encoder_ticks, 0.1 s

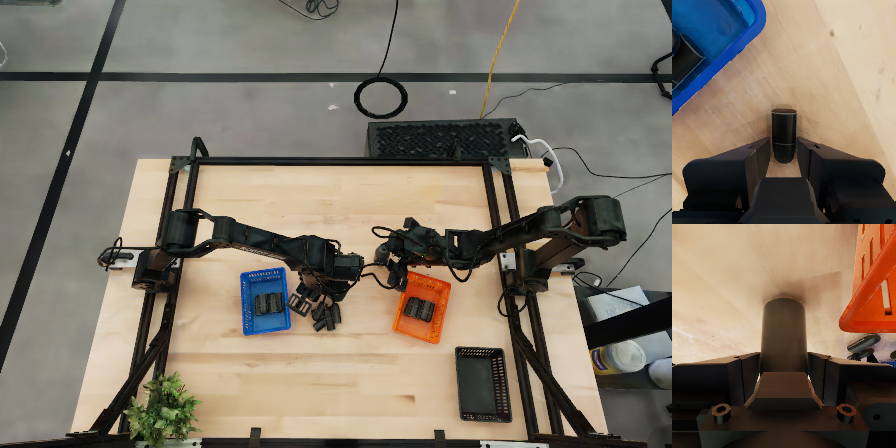R joints -6 88 26 21 9 9, 65 -107 52, 24 71 -66, -95 31 0, 38. L joints 1 124 87 -53 -1 29, -12 61 17, 1 0 -100, 86 -51 1, 20. Camera -292 8 1031, 41 0 -91, 0 -100 0
1983,3053,2346,2283,2151,2145,38,2054,3460,3041,1441,2040,2383,20

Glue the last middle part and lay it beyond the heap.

1984,3053,2348,2278,2152,2150,70,2054,3460,3041,1441,2040,2383,34
